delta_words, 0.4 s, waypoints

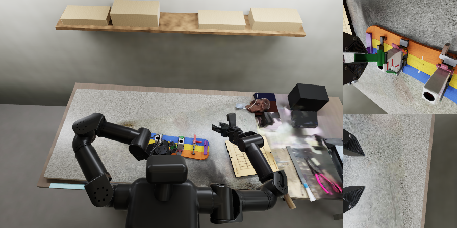R 311 1254 692, -31 67 68, 94 13 30, 53. L 18 1140 483, 48 76 44, -25 -37 90, 15. Camera 1344, 0 85 53, 100 0 0

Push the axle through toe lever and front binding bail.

R right 54 down 24 near 54 tipnear 11 cw 6 tipright 11 open 1 L right 0 close 15
